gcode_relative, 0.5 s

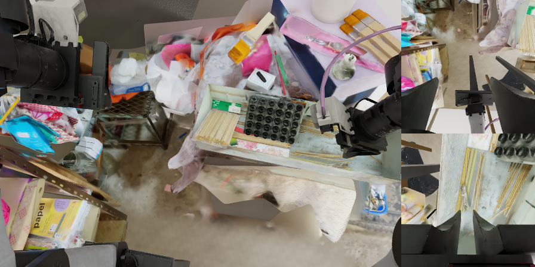R 319 -224 118, -15 43 -89, 99 12 -11, 20. L 272 280 310, 49 2 -87, 2 -100 -1, 87. Camera 58 0 716, 39 14 -91, 17 -98 -8

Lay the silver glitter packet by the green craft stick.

T1 G91 G1 X-4.6 Y-5.0 Z-23.0 A-0.6 B1.0 C2.2 S19.1
T2 G91 G1 X0.0 Y0.0 Z0.0 A0.0 B0.0 C0.0 S87.0
